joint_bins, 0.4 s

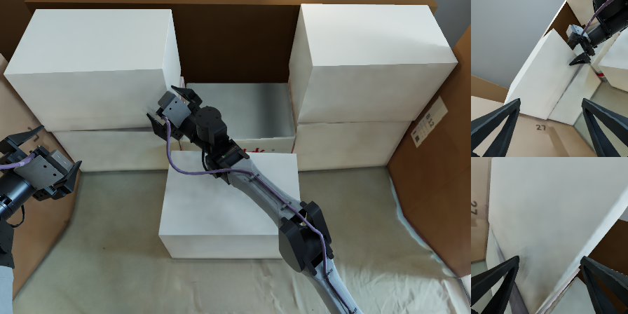R joints 39 147 136 14 -8 -22, 551 173 304, 67 74 4, 67 -63 38, 90. L joints 24 63 71 -26 43 61, 342 339 408, 92 -33 -22, -38 -56 -74, 90. Camera -1 -2 941, 52 -2 -85, -1 -100 2

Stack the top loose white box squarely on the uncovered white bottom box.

130 103 81 149 130 128 255 128 128 128 128 128 128 255
